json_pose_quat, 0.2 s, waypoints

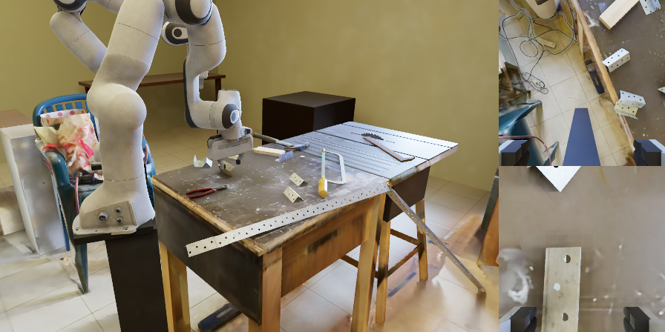R 383 -23 42, 0 -1 -100, 93 37 0, 64. L 330 282 309, -3 -1 -100, 1 -100 1, 78. Camera 42 -1251 521, 30 88 -36, 95 -32 0
{"right": {"position": [0.383, -0.023, 0.042], "rotation": [0.004, 0.560, 0.828, -0.005], "gripper": 0.064}, "left": {"position": [0.330, 0.282, 0.309], "rotation": [0.005, 1.000, 0.003, -0.013], "gripper": 0.078}}

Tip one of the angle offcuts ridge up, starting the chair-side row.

{"right": {"position": [0.393, -0.016, 0.031], "rotation": [-0.003, 0.561, 0.828, -0.002]}}
